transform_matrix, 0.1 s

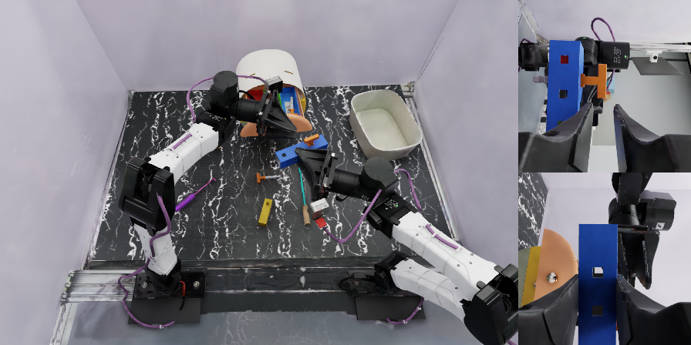R 240 -54 301, 31 95 0, -1 0 100, 32. L 293 -40 343, -25 -97 0, 2 -1 100, 22. Camera -178 25 951, 50 2 -86, 0 -100 -3
right matrix: -0.951 -0.008 0.308 0.240 0.308 0.005 0.951 -0.054 -0.009 1.000 -0.002 0.301; gripper: 0.032
left matrix: 0.967 0.023 -0.252 0.293 -0.252 -0.011 -0.968 -0.040 -0.025 1.000 -0.005 0.343; gripper: 0.022

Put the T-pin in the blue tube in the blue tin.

right matrix: -0.951 -0.011 0.308 0.240 0.308 0.005 0.951 -0.054 -0.012 1.000 -0.002 0.301; gripper: 0.000
left matrix: 0.966 0.024 -0.257 0.293 -0.256 -0.011 -0.967 -0.042 -0.026 1.000 -0.005 0.342; gripper: 0.021
